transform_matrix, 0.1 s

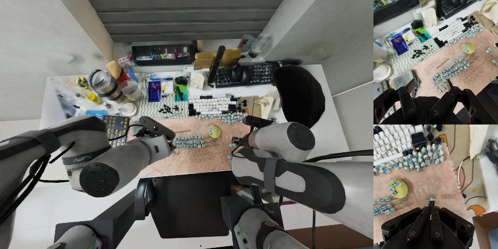R 349 -352 54, 2 0 -100, -31 -95 -1, 3. L 398 9 121, 33 -24 -91, -58 -82 1, 88. Camera 320 -65 714, 21 -5 -98, -7 -100 4
right matrix: 0.949 -0.315 0.021 0.349 -0.315 -0.949 0.000 -0.352 0.020 -0.007 -1.000 0.054; gripper: 0.003
left matrix: 0.748 -0.577 0.328 0.398 -0.525 -0.817 -0.239 0.009 0.406 0.007 -0.914 0.121; gripper: 0.088

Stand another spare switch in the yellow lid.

right matrix: 0.996 -0.086 -0.006 0.367 -0.086 -0.996 0.004 -0.329 -0.006 -0.003 -1.000 0.056; gripper: 0.000
left matrix: 0.748 -0.577 0.329 0.398 -0.524 -0.817 -0.240 0.009 0.407 0.007 -0.914 0.121
